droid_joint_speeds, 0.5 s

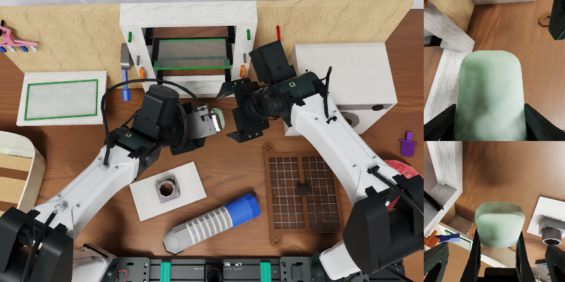R joints 23 96 78 -47 -27 96, 333 -27 177, 15 56 -81, -90 -27 -35, 81. L joints -25 85 50 -13 17 47, 327 34 140, 45 -54 -71, -90 -28 -35, 53. Camera 13 8 914, 33 0 -94, 0 -100 0

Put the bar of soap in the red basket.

[0.11, 0.14, -0.09, 0.26, 0.05, 0.11, 0.10, 0.00, 0.00, 0.00, 0.00, 0.00, 0.00, 0.53]
